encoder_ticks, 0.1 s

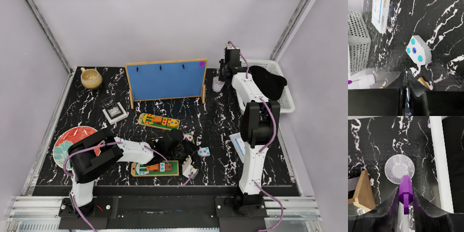R joints 4 126 109 -24 9 5, 586 -293 143, 76 -11 -64, -11 -99 4, 17. L joints -59 113 54 26 23 82, 234 -142 57, 8 -86 -50, -40 43 -81, 0. Camera -124 -21 889, 54 -2 -84, 0 -100 2
2089,3483,3285,1776,2154,2103,17,1382,3329,2665,2342,2305,2982,0

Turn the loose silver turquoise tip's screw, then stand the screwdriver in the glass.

2116,3465,3184,1915,2225,2167,1,1382,3329,2665,2342,2305,2982,0
